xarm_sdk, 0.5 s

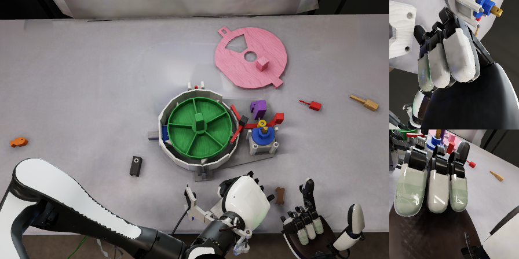R 255 -239 157, 82 -31 48, -56 -64 53, 82, tips 29 125 74, 33 19 84, 25 72 2, 41 69 -11, 56 66 -23. L 248 -58 38, -12 -11 -99, 70 -71 -1, 70, tips 25 -121 76, 30 -29 85, 11 -76 7, 25 -76 -5, 41 -76 -18. Camera 149 -4 856, 33 4 -94, 1 -100 -3
right.set_servo_cartesian([254.9, -239.2, 156.8, 47.6, -44.2, 101.5])
right.set_gripper_position(739)
right.move_thumb(29.5, 124.9, 74.1)
right.move_index(32.8, 19.5, 84.0)
right.move_middle(25.0, 71.8, 1.7)
right.move_ring(40.6, 68.6, -10.6)
right.move_little(56.1, 65.7, -22.8)
left.set_servo_cartesian([247.8, -57.8, 37.5, -179.6, 9.7, 44.5])
left.set_gripper_position(625)
left.move_thumb(25.0, -121.5, 75.9)
left.move_index(29.9, -28.6, 85.4)
left.move_middle(10.8, -76.4, 7.1)
left.move_ring(25.3, -76.4, -5.0)
left.move_little(40.6, -76.1, -17.7)

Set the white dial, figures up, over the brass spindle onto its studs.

right.set_servo_cartesian([254.9, -239.2, 156.7, 47.6, -44.3, 101.5])
right.set_gripper_position(797)
right.move_thumb(29.5, 124.6, 74.1)
right.move_index(32.8, 19.8, 83.9)
left.set_servo_cartesian([247.4, -57.2, 40.3, -180.5, 9.2, 44.3])
left.set_gripper_position(237)
